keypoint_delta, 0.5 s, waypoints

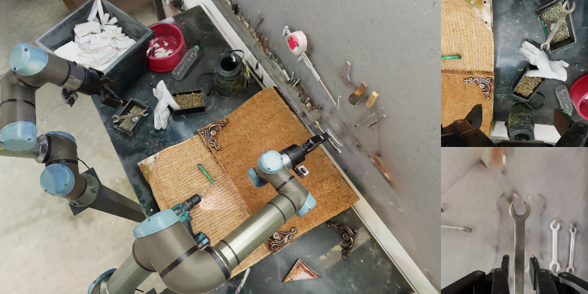R 390 921 386, 87 0 50, 1 100 -2, 28. L -346 788 496, 41 88 25, -55 3 83, 88. Camera 1210, 0 93 35, 100 0 0

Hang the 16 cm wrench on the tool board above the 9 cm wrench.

R543509527500529499499473500
